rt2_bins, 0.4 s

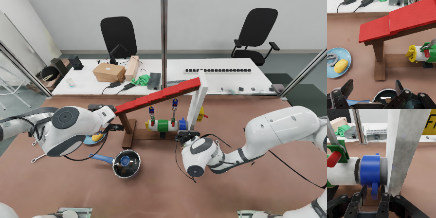R 483 -137 146, 82 -2 -58, -3 -100 -1, 30. L 428 283 314, 43 -1 -90, -3 -100 0, 86. Camera 69 1 930, 63 0 -78, 0 -100 0

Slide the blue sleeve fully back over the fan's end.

0 128 128 128 128 127 129 254 128 128 128 128 128 128 0
